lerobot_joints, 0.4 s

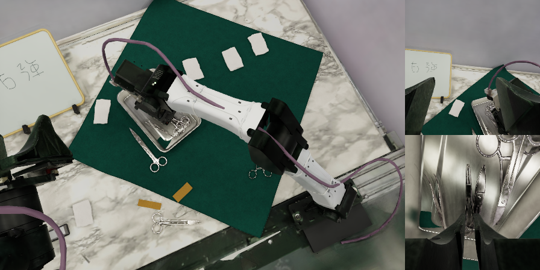R joints 38 142 127 -60 1 2, 404 1 32, 20 14 -97, 57 -82 0, 13. L joints -19 56 50 13 -14 -12, 358 222 372, 99 -8 12, -10 -97 24, 88. Camera 155 -2 774, 21 -9 -97, -40 -91 0
{"right_j1.pos": 37.5, "right_j2.pos": 141.7, "right_j3.pos": 126.6, "right_j4.pos": -60.1, "right_j5.pos": 0.8, "right_j6.pos": 2.2, "right_grip.pos": 15, "left_j1.pos": -19.2, "left_j2.pos": 55.8, "left_j3.pos": 50.4, "left_j4.pos": 13.1, "left_j5.pos": -13.9, "left_j6.pos": -12.0, "left_grip.pos": 100}

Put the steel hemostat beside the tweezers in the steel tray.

{"right_j1.pos": 37.6, "right_j2.pos": 140.6, "right_j3.pos": 126.2, "right_j4.pos": -60.1, "right_j5.pos": 0.9, "right_j6.pos": 2.2, "right_grip.pos": 0, "left_j1.pos": -19.2, "left_j2.pos": 55.8, "left_j3.pos": 50.4, "left_j4.pos": 13.1, "left_j5.pos": -13.9, "left_j6.pos": -12.0, "left_grip.pos": 100}
